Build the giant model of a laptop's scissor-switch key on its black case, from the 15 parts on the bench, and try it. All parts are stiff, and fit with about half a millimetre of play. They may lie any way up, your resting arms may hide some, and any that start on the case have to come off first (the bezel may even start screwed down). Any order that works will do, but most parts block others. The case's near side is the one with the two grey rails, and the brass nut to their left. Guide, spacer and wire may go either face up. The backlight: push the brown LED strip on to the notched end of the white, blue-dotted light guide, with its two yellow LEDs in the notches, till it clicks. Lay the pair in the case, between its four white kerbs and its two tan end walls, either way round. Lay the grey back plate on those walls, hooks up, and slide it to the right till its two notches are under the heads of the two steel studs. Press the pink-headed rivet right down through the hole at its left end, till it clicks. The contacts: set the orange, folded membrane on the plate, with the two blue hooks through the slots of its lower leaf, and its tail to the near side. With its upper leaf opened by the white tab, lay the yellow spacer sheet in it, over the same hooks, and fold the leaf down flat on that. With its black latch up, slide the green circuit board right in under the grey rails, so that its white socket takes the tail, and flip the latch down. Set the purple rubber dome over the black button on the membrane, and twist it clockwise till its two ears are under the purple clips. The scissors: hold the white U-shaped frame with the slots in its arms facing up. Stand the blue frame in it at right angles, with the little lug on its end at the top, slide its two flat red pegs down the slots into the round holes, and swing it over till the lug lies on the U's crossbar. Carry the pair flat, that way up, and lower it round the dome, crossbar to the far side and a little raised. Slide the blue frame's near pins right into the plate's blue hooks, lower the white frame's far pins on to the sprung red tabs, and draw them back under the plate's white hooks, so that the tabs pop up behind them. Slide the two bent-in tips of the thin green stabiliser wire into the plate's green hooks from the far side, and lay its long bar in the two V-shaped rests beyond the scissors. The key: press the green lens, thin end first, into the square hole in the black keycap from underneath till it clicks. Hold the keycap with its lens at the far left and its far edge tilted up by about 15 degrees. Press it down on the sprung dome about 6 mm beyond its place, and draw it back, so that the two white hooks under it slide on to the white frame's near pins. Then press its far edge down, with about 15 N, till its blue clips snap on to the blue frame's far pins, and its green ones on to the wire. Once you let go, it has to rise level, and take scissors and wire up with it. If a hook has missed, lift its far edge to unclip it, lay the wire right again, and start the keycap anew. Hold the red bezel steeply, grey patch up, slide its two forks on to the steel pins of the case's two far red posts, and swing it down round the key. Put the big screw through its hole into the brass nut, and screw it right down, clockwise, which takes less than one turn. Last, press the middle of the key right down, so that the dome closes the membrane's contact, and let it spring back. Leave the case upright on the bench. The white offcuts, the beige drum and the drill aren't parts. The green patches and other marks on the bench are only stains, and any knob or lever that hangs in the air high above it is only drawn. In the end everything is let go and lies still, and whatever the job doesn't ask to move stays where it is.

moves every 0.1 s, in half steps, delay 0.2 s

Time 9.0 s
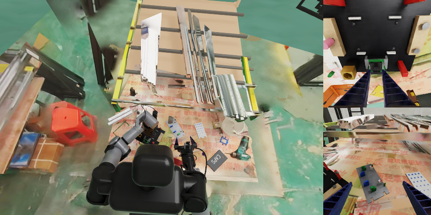C565 R546811337490526596600501510104e557762209 L476833341494599488588499452025e438757306

L492502506502500504475
L500500502502500500489
L500500502502500500494
L500500502500500500494e489488511
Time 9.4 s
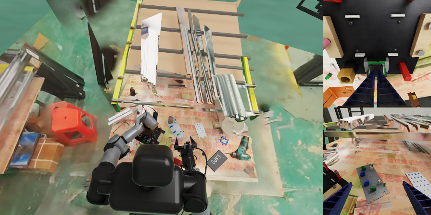C565 R546811337490526596600501510104e557762209 L475835341493599488588500452007e437755308

L500500502500500500494e491486512
L500498500520500491494
L500494498539500480494
L500492496545502474494
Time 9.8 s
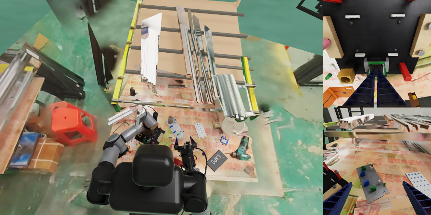C565 R546811337490526596600501510104e557762209 L475835341494599490588500453007e433755307

L500492494545502474494e397526441
L500494494545502476494e407520435
L498494492543502476494
L498494490543502476494
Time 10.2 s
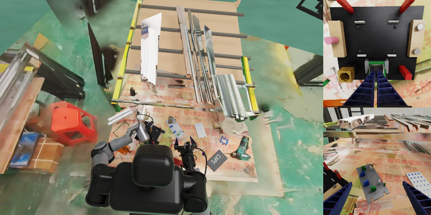C565 R546811337490526596600501510104e557762209 L475833341513596526588501453007e411763294

L499494488543502476494
L497496488543500476494
L497496488541500476494
L497498488541502476494
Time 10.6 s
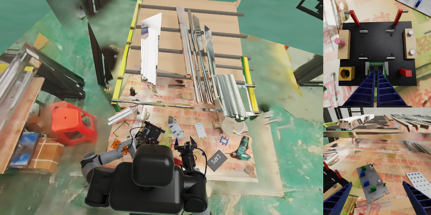C565 R546811337490526596600501510104e557762209 L474832340527581552588501453007e398766278

L497498488543500476494
L497500488543500476494e531518357
L496494496539500478494
L494500496523500487494
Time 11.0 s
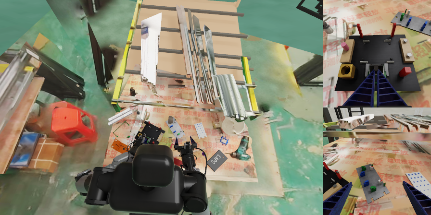C565 R546811337490526596600501510104e557762209 L474832338540554574588501452007e395768254

L492502496527498485494
L498504496529500483494
Re500500500 L487514487519498487494e653502433
Re500500500 L471524479506494494494e563494471
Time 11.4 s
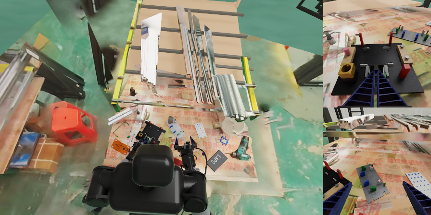C565 R546811337490526596600501510104e557762209 L476830338547533582587501450007e412771232

Re500500500 L484506495e504498494
Re500500500 L494502502e488500501
Re500500500 L494502502e488500503
Re500500500 L494502502e488500503
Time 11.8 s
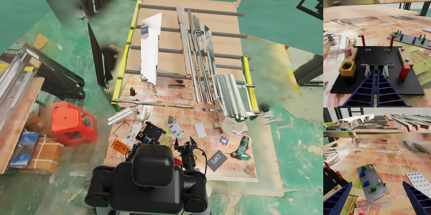C565 R546811337490526596600501510104e557762209 L474832336547526584587499451007e428772225

L488496503510496496494
L488496503510496496514
L490498504502496498514
L494498504500500500510e480502503
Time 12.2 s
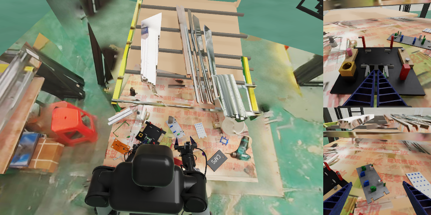C565 R546811337490526596600501510104e557762209 L474832336547523585588500452008e428772225

Le478502505
L502498498481500511514
L500498494463500520514
L506480494461504524519e331484592
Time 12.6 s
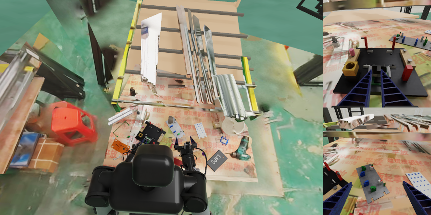C565 R546811337490526596600501510104e557762209 L471834336544530585589499454025e421771229

L510480491457504524513e355482635
L513484487453506526507e405486646
L509484488453506526500e453492638
L510482498475506515500
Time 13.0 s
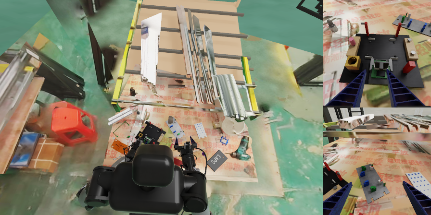C565 R546811337490526596600501510104e557762209 L470833335538557573589499455043e400769241

L508486506
hold
hold
hold
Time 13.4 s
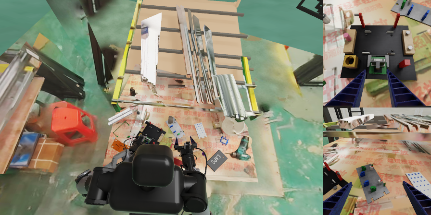C565 R546811337490526596600501510104e557762209 L472831334534571562588500452044e395768256

L506510504502502500500
L510520508502506500500
L511524513500508500500
L507518510
L506518510
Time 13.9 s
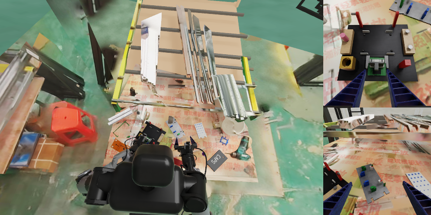C565 R546811337490526596600501510104e557762209 L473834335536571561586500449044e395769258

L507518510
L504512508
L502506506
L504504504
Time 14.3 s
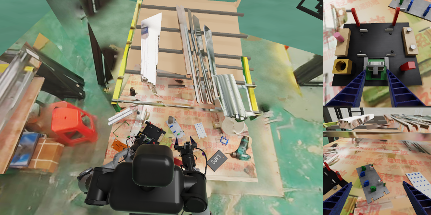C565 R546811337490526596600501510104e557762209 L474837337536571561586500449044e397769259

L504500504500500500477
L502498502500502500477
L500500502500500500487
L502500502502500500488
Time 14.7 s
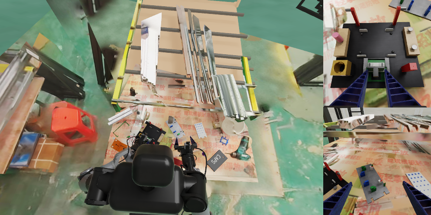C565 R546811337490526596600501510104e557762209 L474838337536571560586500448034e397770260

L502500502502500500488
L500500500500500500488
L498500496
L494500492
